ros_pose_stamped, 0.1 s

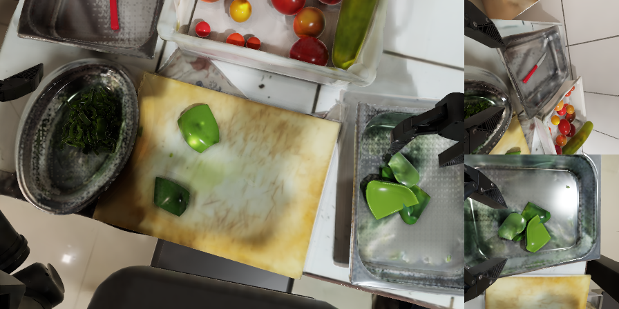R 386 -283 75, -29 12 -95, -6 99 14, 90. L 374 444 134, 76 -30 -58, -37 -93 1, 103. Camera 168 5 770, 19 5 -98, 27 -96 0
right_pose: {position: {x: 0.3860, y: -0.2825, z: 0.0745}, orientation: {x: 0.039, y: -0.987, z: -0.065, w: 0.144}}
right_gripper: {position: 0.0902}
left_pose: {position: {x: 0.3736, y: 0.4437, z: 0.1341}, orientation: {x: 0.872, y: -0.164, z: 0.452, w: 0.088}}
left_gripper: {position: 0.1030}

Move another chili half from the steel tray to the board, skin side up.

right_pose: {position: {x: 0.3889, y: -0.2936, z: 0.0779}, orientation: {x: -0.022, y: -0.992, z: -0.050, w: 0.111}}
right_gripper: {position: 0.0857}
